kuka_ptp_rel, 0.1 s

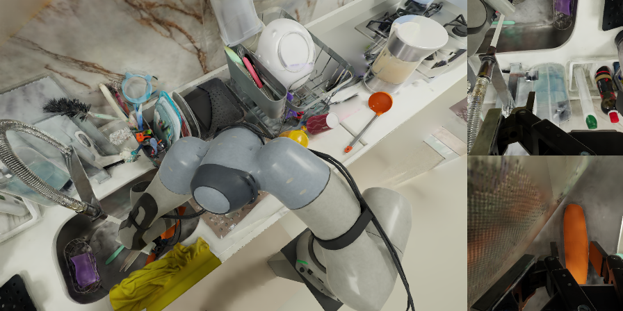R joints 21 63 25 -100 21 153 69, 359 191 36, -38 38 -84, 80 60 -9, 40. L joints 5 -63 5 -159 2 125 9, 346 352 594, 48 2 -88, 2 100 3, 87. Camera 131 -47 1014, 36 -26 -90, -58 -81 0

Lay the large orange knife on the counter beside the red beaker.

R: PTP_REL {A1 0.17, A2 0.51, A3 0.02, A4 0.37, A5 -0.01, A6 0.13, A7 -0.08}
R: GRIP(39.9)
L: GRIP(87.7)
